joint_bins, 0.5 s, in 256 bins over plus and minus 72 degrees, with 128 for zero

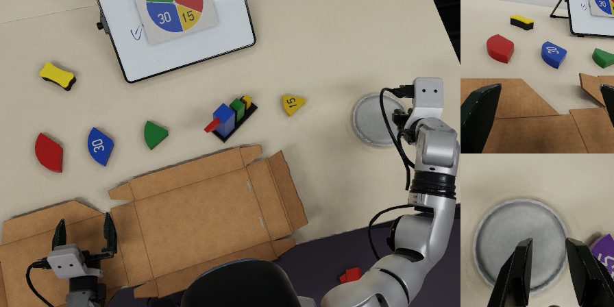R joints -32 -59 -15 32 30 64 16, 318 -420 56, 61 -20 -77, -31 -95 0, 29. L joints 11 15 14 -12 -24 7 -23, 280 225 55, 98 -16 -14, -14 -98 14, 82. Camera 63 10 929, 29 -8 -95, -27 -96 0

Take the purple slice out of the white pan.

128 128 128 127 128 128 128 86 128 128 128 128 128 128 128 255
